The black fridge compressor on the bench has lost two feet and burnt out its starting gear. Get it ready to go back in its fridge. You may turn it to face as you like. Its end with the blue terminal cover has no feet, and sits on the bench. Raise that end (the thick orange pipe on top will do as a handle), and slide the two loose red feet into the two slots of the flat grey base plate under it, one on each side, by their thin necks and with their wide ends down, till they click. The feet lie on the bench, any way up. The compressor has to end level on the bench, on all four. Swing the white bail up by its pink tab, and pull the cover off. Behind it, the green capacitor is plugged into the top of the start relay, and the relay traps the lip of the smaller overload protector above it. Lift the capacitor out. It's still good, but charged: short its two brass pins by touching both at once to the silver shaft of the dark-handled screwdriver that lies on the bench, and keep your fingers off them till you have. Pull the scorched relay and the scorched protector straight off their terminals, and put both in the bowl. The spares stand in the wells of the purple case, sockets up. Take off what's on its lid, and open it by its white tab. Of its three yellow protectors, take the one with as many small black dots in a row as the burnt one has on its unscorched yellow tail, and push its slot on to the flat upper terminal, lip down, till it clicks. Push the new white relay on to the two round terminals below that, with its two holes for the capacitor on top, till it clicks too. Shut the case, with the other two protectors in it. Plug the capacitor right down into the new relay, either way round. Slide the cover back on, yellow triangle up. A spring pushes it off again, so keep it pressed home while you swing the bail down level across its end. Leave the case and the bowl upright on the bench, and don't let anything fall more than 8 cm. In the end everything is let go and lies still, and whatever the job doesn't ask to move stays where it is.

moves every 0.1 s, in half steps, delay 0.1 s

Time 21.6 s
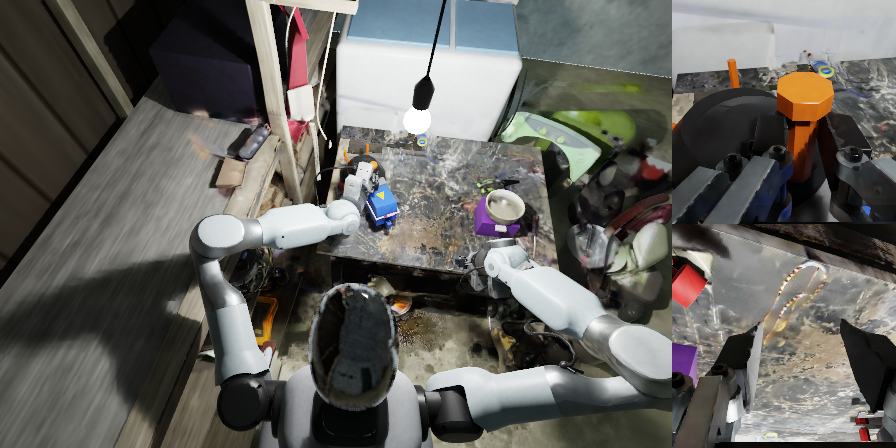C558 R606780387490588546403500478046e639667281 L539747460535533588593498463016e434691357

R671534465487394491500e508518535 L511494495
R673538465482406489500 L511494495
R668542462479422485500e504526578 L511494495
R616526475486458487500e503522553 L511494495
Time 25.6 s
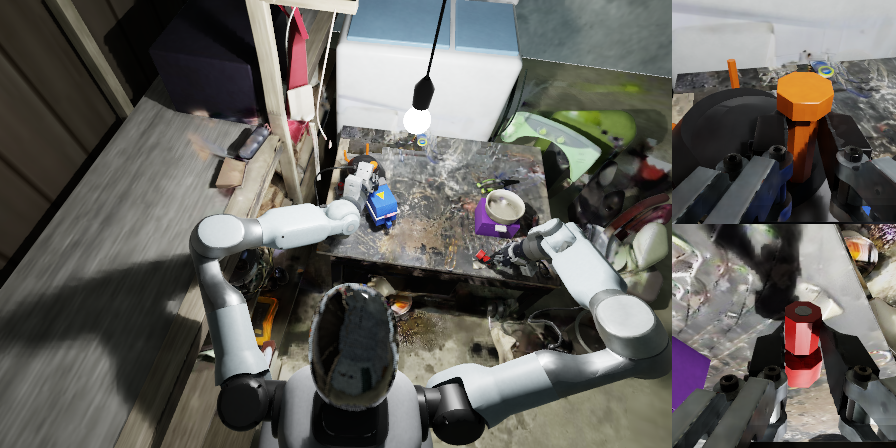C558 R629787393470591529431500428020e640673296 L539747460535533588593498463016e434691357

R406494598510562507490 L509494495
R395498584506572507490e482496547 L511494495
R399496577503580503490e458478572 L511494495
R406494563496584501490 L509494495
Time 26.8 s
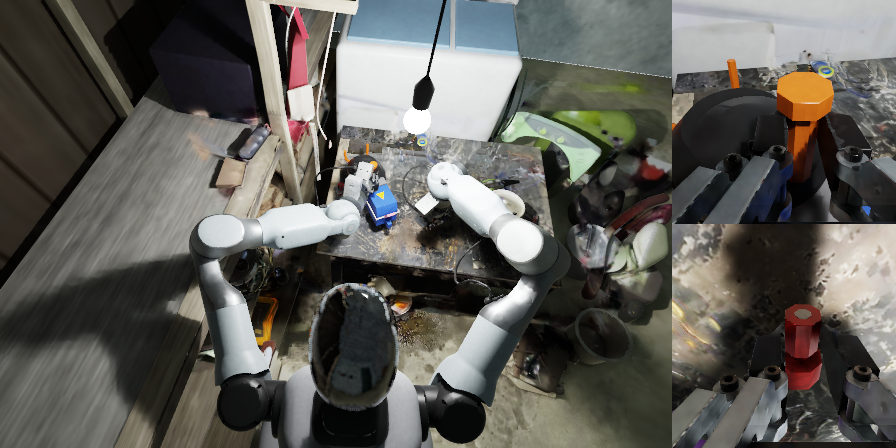C558 R586785426507599511443496582020e608673338 L539747460535533588593498463016e434691357

R460482541494574552490 L509494495
R465484531500570558490 L511494495
R463484523506566563490 L511494495
R463486517513562565490 L509494495
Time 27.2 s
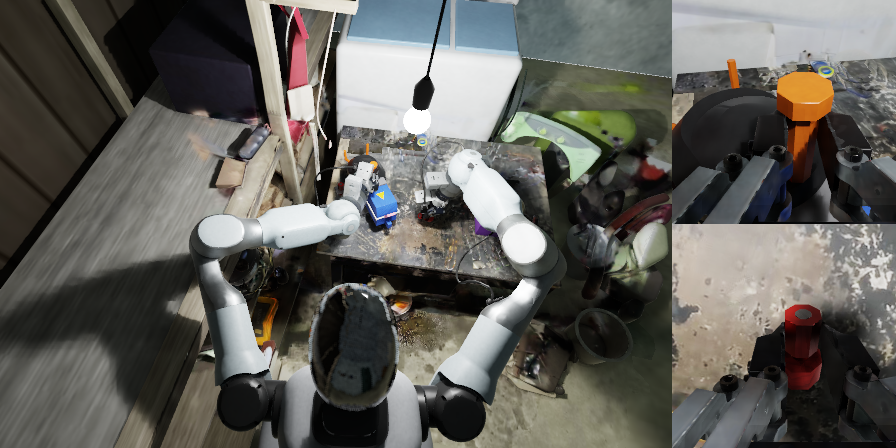C558 R579782433473596511496488599020e615683339 L539747460535533588593498463016e434691357

R460488512517558566490 L509494495
R458488506521556567490 L511494495
R457488502524554568490 L511494495
R456488498524552568490 L509494495
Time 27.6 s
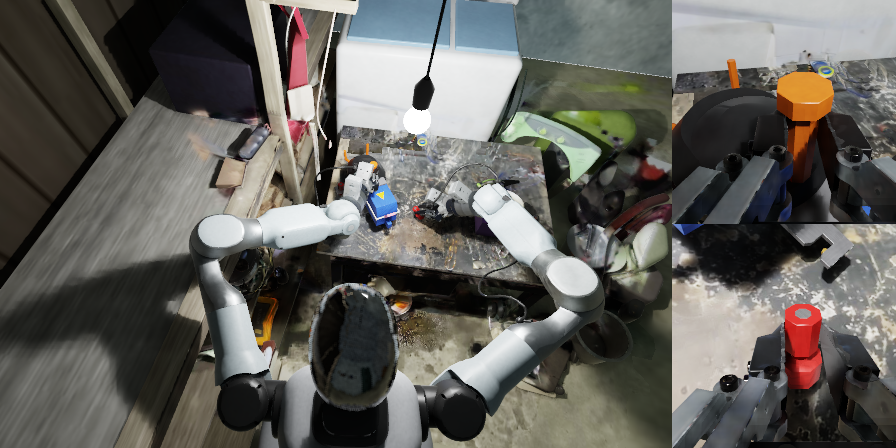C558 R574779438444570544547484587020e635694323 L539747460535533588593498463016e434691357

R456488498521552567490 L509494495
R453502509514538550490 L511494495
R452518520510524535490 L511494495
R456524536507512517490 L509494495
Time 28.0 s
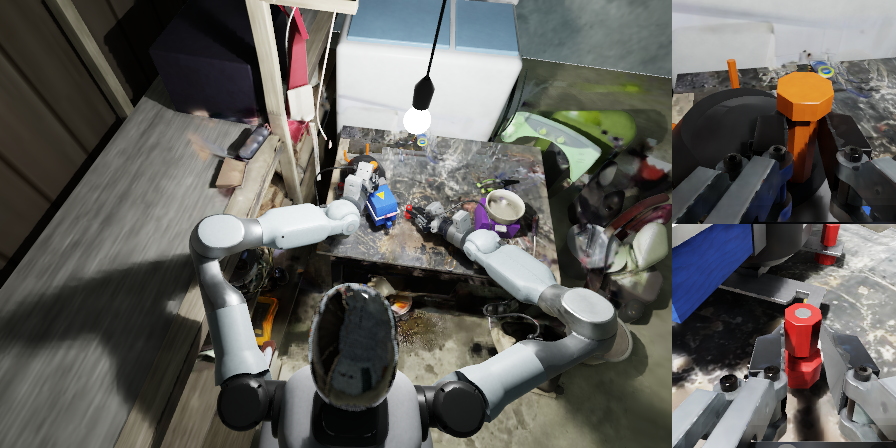C558 R567779440441538572577498564020e643707313 L539747460535533588593498463016e434691357

R461536538 L509494495
R480514531 L511494495
R496498516 L511494495
R502492508 L509494495
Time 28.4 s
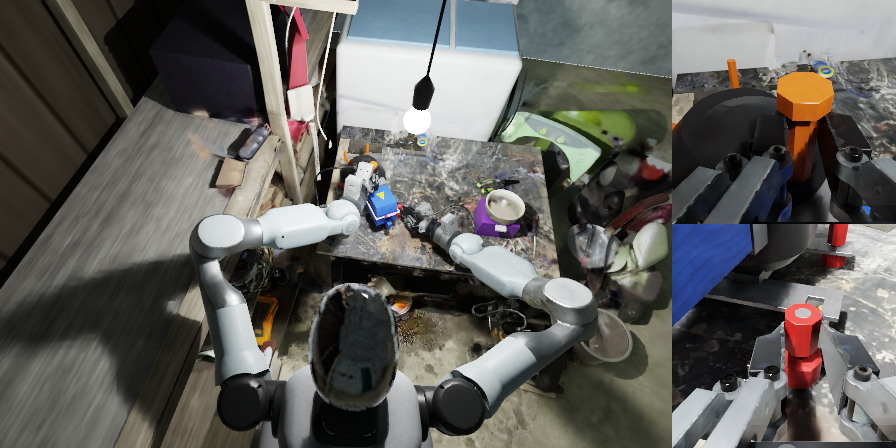C558 R561785445442535573579501562020e640711321 L539747460535533588593498463016e434691357

R500492506 L509494495
R500492506 L511494495
R500492506 L511494495
R499496502 L509494495
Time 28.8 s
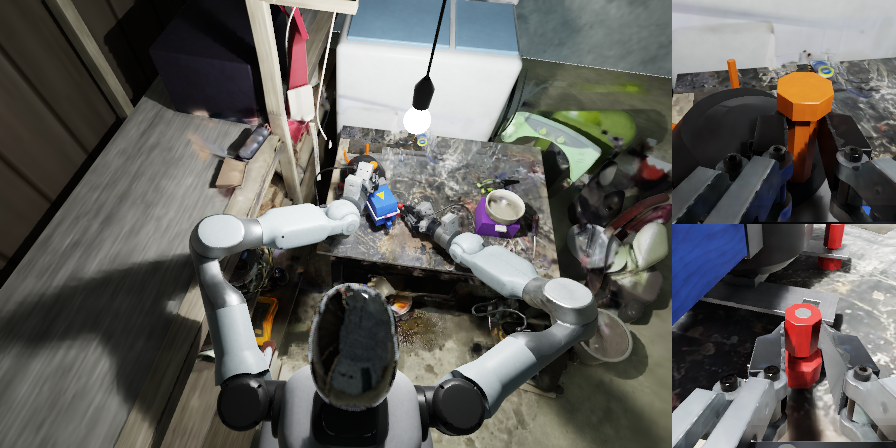C558 R562784446442534574579501561020e639711321 L539747460535533588593498463016e434691357

L509494495
L511496495
L509494495
L509494495
L511494495
L509494495
R493498510 L509494495
R486496523498498501490 L511494495
R486498529 L509494495
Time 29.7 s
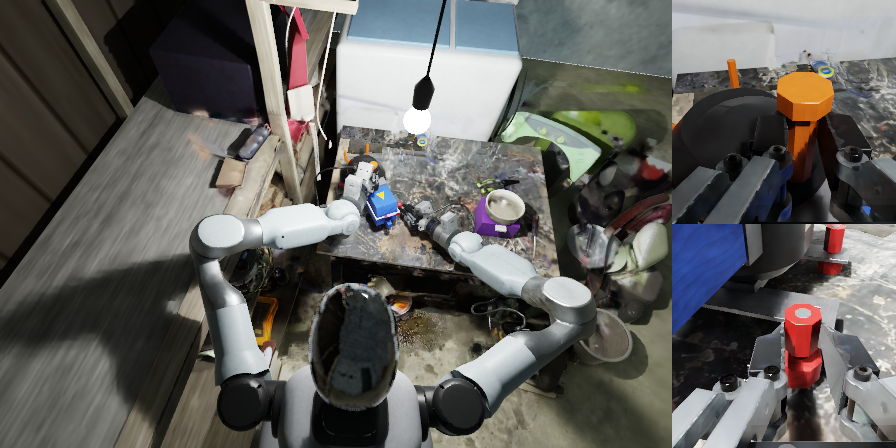C558 R560783447442534574579501562020e639711322 L539747460535533588593498463016e434691357

R494502529 L509494495
R495504526 L511496495
R493504527 L509496495
R493504527 L509494495
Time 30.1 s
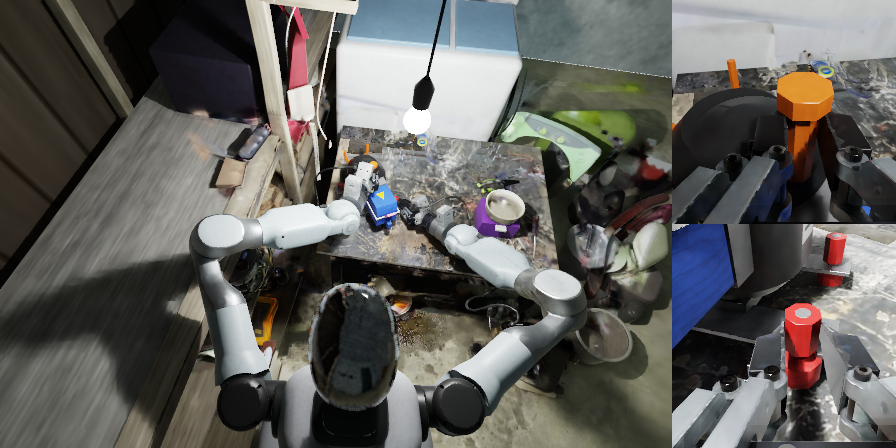C558 R558783453441534573578502562020e635711327 L539747460535533588593498463016e434691357

R491502528 L509494495
R496502516 L509496495
R499502504 L511494495
L512494492
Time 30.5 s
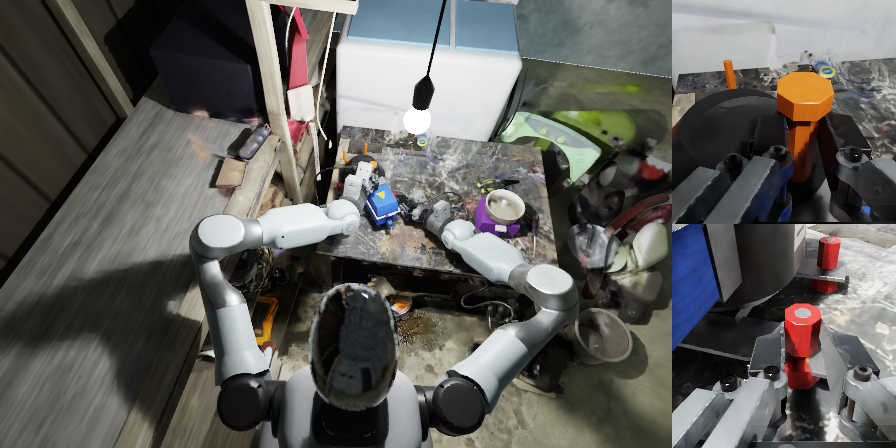C558 R557784456441534573578502562020e633712330 L539747460535533588593498464016e434691357

L512494492
L512494492
L512494492
L512494492
L512494492
L512494492
L512494492
L512494492
L512494492
L512494492
R501500498498500501523 L514500490
R503500495498500501523 L515504485502504501490
R503498495500500500519 L516510483504504501490
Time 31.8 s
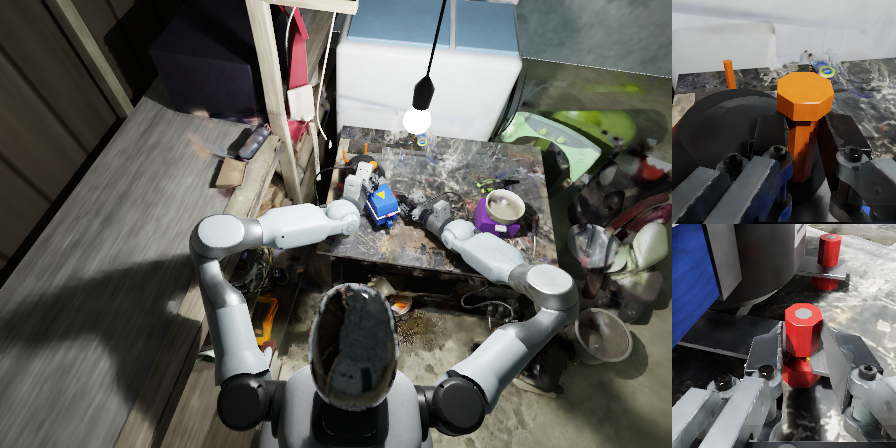C558 R557784456441535573578502562029e633712329 L539747460535533588593498464016e435691357

R503498495500500500507 L514516483507502502490
R525482464 L510520485
R549466432 L508524485503502503490
R584456424499502498493 L507526488
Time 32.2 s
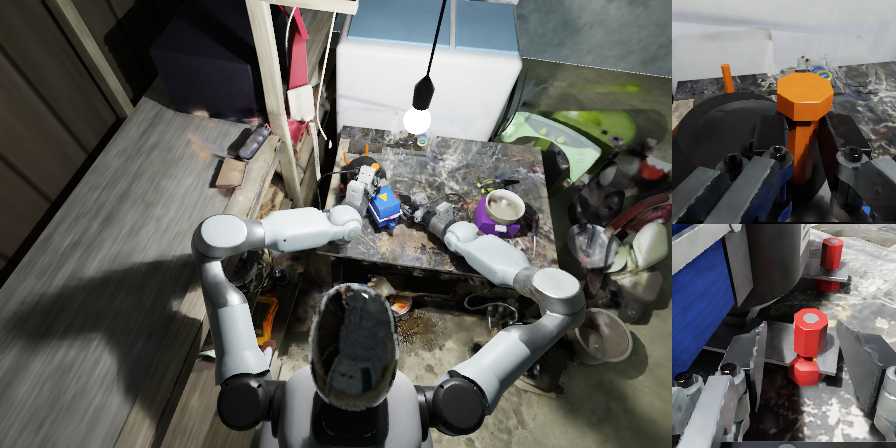C558 R560781452441535573578502562041e636710324 L540747458535529589593500463016e435692358

R597452424499502496493 L505528490
R617448445498504494494 L504526493e497518505
R624452462496506493500 L504526493e497518503
R631452470495510491500 L502526493
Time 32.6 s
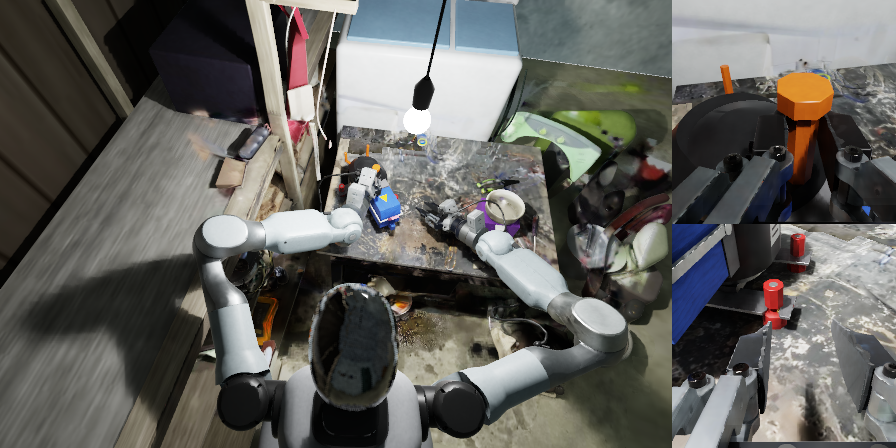C558 R578773439443537573579500561035e647706306 L541747458536527589593501463016e436693358

R635452469495514489500 L502526491
R633452464492520486500 L502526491
R629452456489524484500 L502526491
R620450449487526483500 L502526491
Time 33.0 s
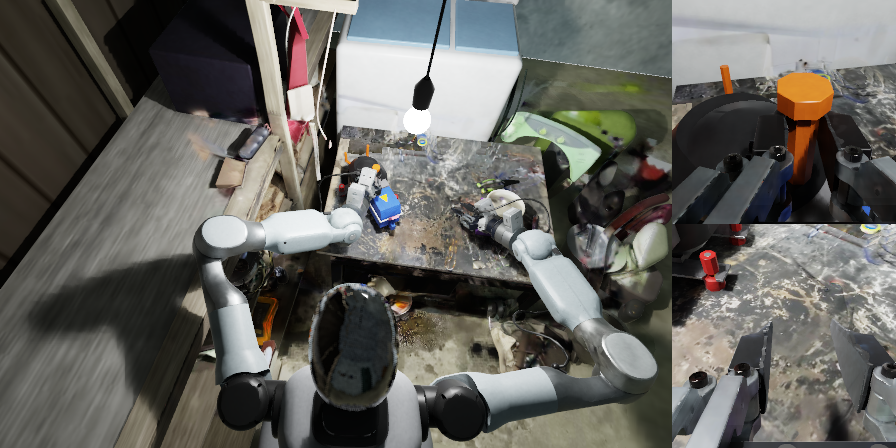C558 R609764431457549576586495552034e652707286 L541747458536527589593501463016e435694358

R619448445486530481500 L502524493
R597450453491526484500 L500520494496502501535
R575458464494522487500 L500518494496502501535
R538478481496512493500 L498514494497500503530
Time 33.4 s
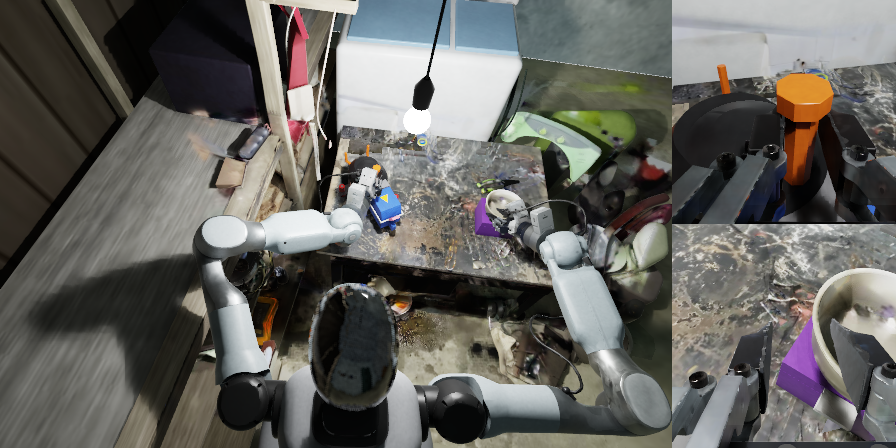C558 R630757422477560577592489536034e653713272 L542747457536527589593501462019e435694358

R507488496 L493532492492498507513
L479528462490500507500e477500492
L471510436492500507500e457488481
L463490421493498504500
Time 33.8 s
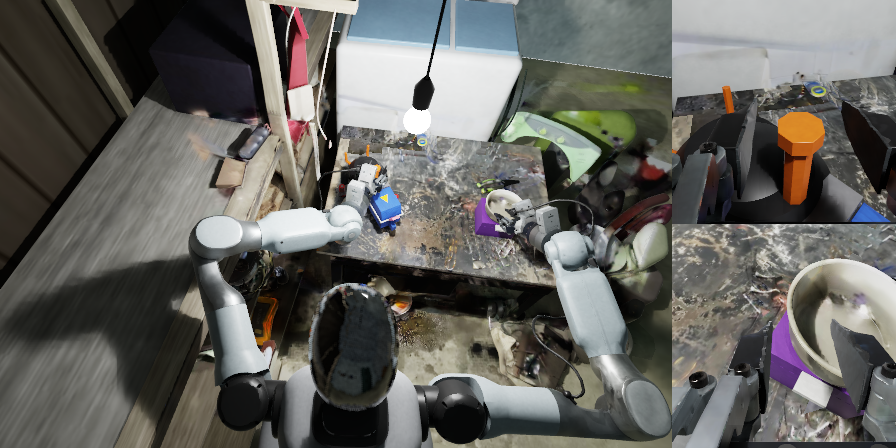C558 R635754419483562577594486531034e653714270 L540739456536525590593500463050e432692356

L465476414495498506500
L456458419497496505500
L454448422497496505500
L451442425497494505500
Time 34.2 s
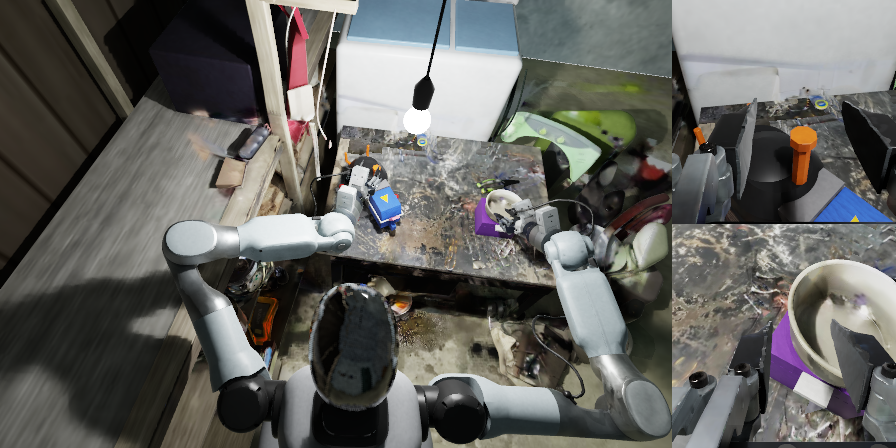C558 R635754419483562577594486532034e653714270 L533725444533522592594500466050e423685350

L451442425497494505500
L445446426493496506500
L439448432492496507500e445460431
L419460442481502512500e424472410
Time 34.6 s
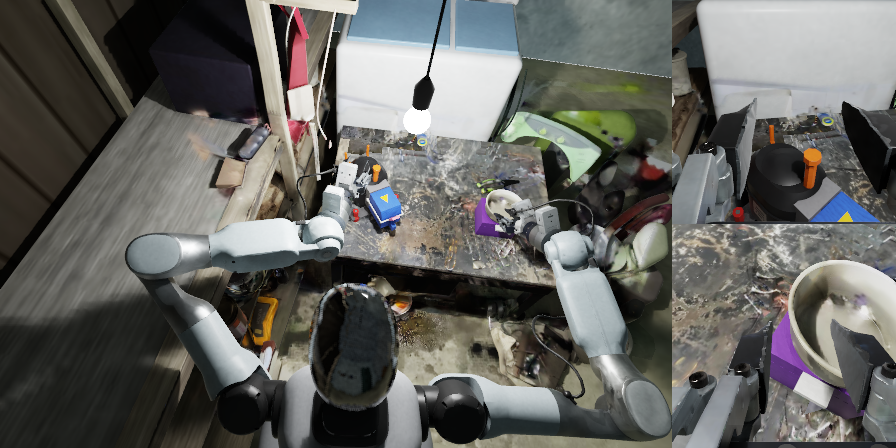C558 R635754419483562577594486532034e653714270 L521701429529519594596500470050e410675337

L405476451470508517500
L390512480456514519500
L390550503443522525500
L391562519444518522500
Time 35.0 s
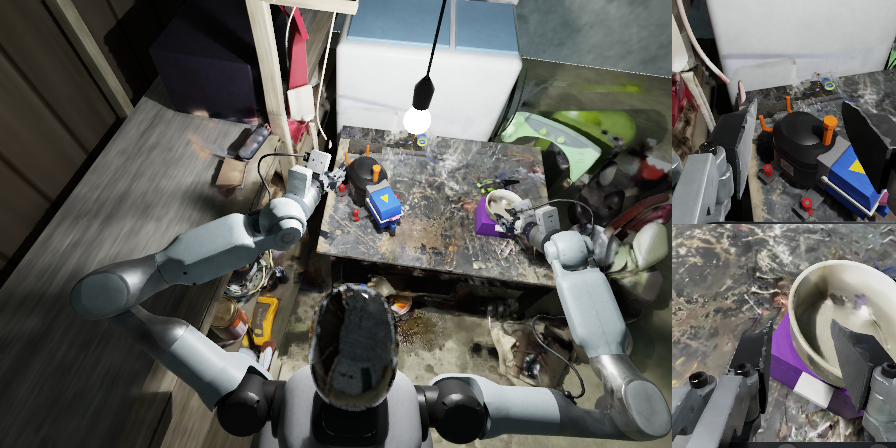C558 R635754419483562577594486532034e653714270 L504693421535541584592504460050e396672318

L406558521451514516500e542380415
L445554512467506509500e550380427
L451544504482498509500e534424451
L463538502489494505500
